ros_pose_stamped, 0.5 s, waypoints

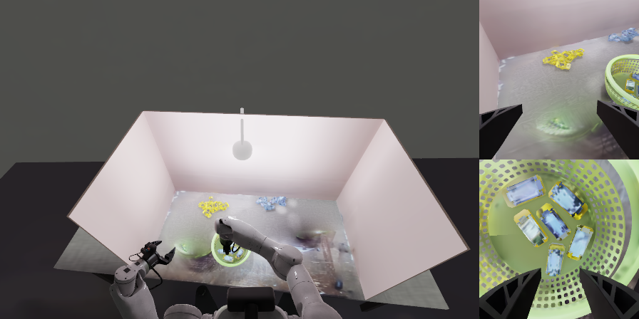R 412 125 103, -2 6 -100, -100 -9 1, 40. L 366 411 229, 76 -31 -56, -39 -92 -3, 90. Camera -52 13 1322, 68 2 -73, 1 -100 -2
right_pose: {position: {x: 0.4118, y: 0.1245, z: 0.1027}, orientation: {x: -0.737, y: 0.675, z: 0.028, w: 0.018}}
right_gripper: {position: 0.0401}
left_pose: {position: {x: 0.3664, y: 0.4108, z: 0.2292}, orientation: {x: 0.865, y: -0.184, z: 0.459, w: 0.082}}
left_gripper: {position: 0.0898}

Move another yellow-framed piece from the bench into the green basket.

right_pose: {position: {x: 0.3963, y: -0.0707, z: 0.1127}, orientation: {x: -0.862, y: 0.502, z: -0.054, w: -0.036}}
right_gripper: {position: 0.0410}
